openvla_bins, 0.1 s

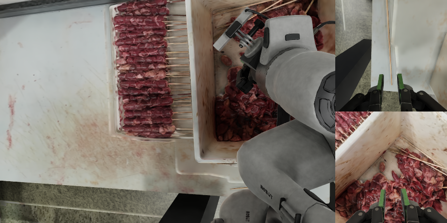R 184 -118 623, -2 -32 95, 62 -75 -24, 30. L 326 213 731, 28 -6 96, -16 -99 -2, 28. Camera 859, -28 8 -96

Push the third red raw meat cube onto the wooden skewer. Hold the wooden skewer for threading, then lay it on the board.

127 127 139 129 127 128 83 129 128 131 128 128 128 77
